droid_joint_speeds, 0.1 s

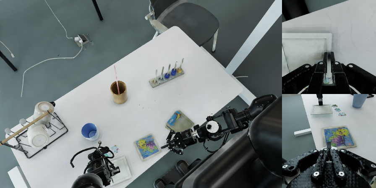R joints 19 -13 11 74 27 7 -3, 227 42 44, 30 81 -50, 94 -34 0, 0. L joints -83 30 59 -79 44 -15 1, 284 335 36, 0 -1 -100, 27 96 -1, 9. Camera 157 236 1108, 32 -24 -92, -60 -80 0

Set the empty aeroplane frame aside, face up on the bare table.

[0.00, 0.00, 0.00, 0.00, 0.00, 0.00, 0.00, 1.00, 0.14, 0.18, 0.14, 0.37, 0.27, -0.05, -0.44, 0.94]
